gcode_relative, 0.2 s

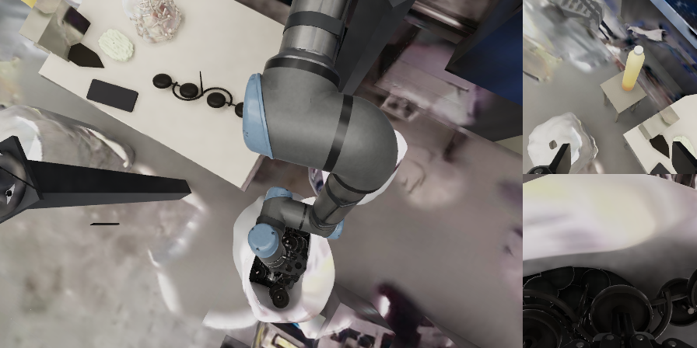R -531 70 -114, -47 7 -88, -55 76 36, 6. L 374 565 708, 47 0 -88, 2 -100 2, 88. Camera -311 -60 861, 10 5 -99, -46 -88 -9

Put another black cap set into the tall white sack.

T1 G91 G1 X-0.4 Y-0.1 Z0.0 A0.0 B0.0 C0.0 S27.6
T2 G91 G1 X0.0 Y0.0 Z0.0 A0.0 B0.0 C0.0 S87.6
